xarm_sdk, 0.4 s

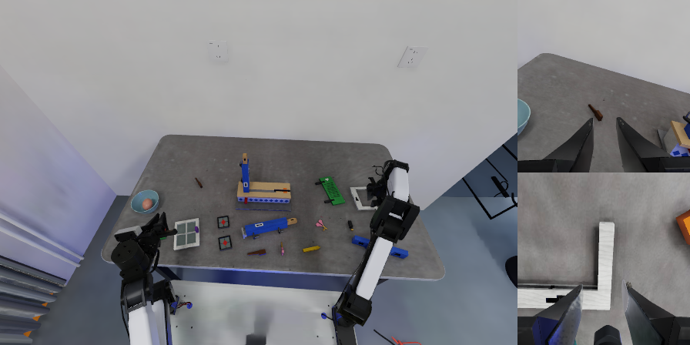R 440 -497 55, 1 0 -100, -99 -11 -1, 31. L 221 334 238, 98 6 -18, 11 -95 28, 19. Camera -105 -5 890, 64 3 -77, 5 -100 1
right.set_servo_cartesian([440.3, -497.4, 54.9, -179.4, -0.3, -83.5])
right.set_gripper_position(300)
left.set_servo_cartesian([221.0, 334.4, 237.6, 122.0, -70.5, 63.1])
left.set_gripper_position(180)

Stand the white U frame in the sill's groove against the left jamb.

right.set_servo_cartesian([437.6, -496.7, 40.2, -180.0, -0.1, -83.9])
right.set_gripper_position(305)
left.set_servo_cartesian([220.9, 334.6, 237.8, 122.1, -70.4, 63.0])
left.set_gripper_position(185)
